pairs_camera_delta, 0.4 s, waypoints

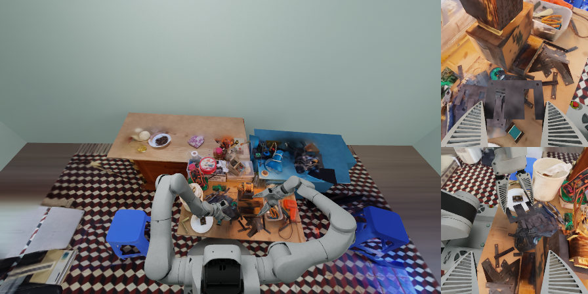R 247 404 1196, -58 59 56, -14 -75 65, 118. L 37 481 1279, 41 37 83, 48 69 -54, 99. Camera 1460, 2 -65 -76

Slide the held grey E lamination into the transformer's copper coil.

R: position x=-65 y=+12 z=+3 rotation rx=+0.6 ry=+0.8 rz=+0.4 grip=+1 | L: position x=-2 y=-17 z=-32 rotation rx=-0.4 ry=+10.4 rz=+12.1 grip=-3
